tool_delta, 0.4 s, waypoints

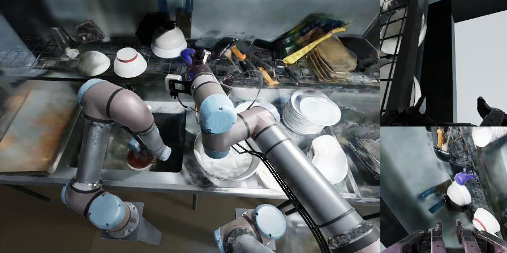R 0 431 544, -20 26 94, -46 83 -32, 27. L -323 700 691, -34 -88 32, -6 -32 -94, 87. Camera 1002, 0 83 55, 100 1 0

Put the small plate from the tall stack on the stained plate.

R500500500500500500499 L500506501500500500501
